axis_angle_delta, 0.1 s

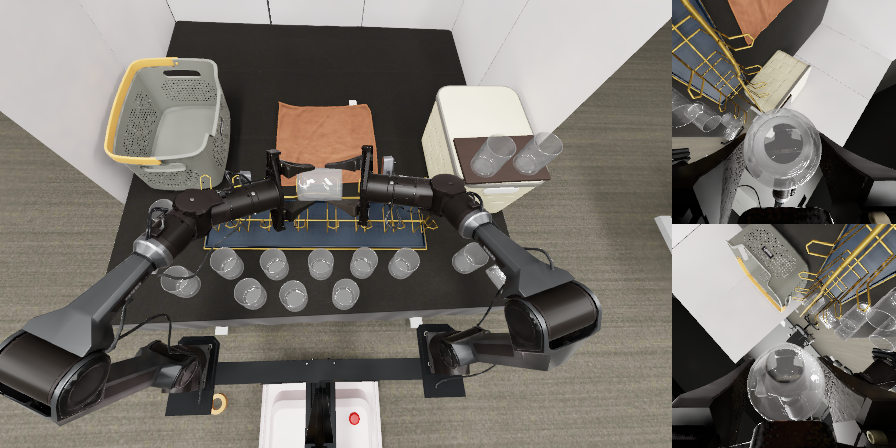R 327 -32 311, 28 93 -24, -67 2 -74, 67. L 322 19 316, 43 -83 -34, 59 -2 81, 67. Camera 0 0 850, 40 -6 -92, -5 -100 4

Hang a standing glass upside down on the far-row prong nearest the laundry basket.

right gripper: 5.6
left position: 0.1 0.1 -0.2; rotation: 0.06 0.72 0.69 0.7; gripper: 5.6
